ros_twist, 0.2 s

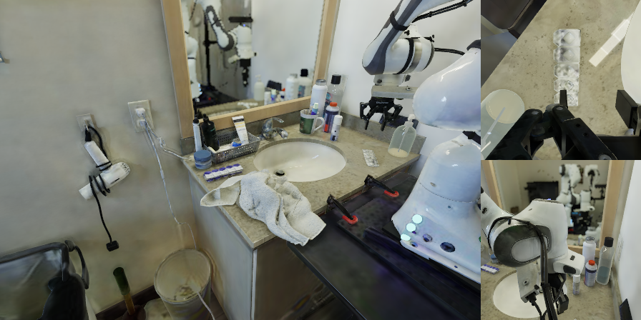R 328 -279 140, 0 -4 -100, 77 64 -3, 54. Camera -104 622 498, 72 -46 -51, -54 -84 0

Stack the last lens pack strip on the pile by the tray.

twist: {linear: {x: -0.025, y: -0.024, z: -0.056}, angular: {x: 0.02, y: 0.01, z: 0.01}}
gripper: {position: 0.054}
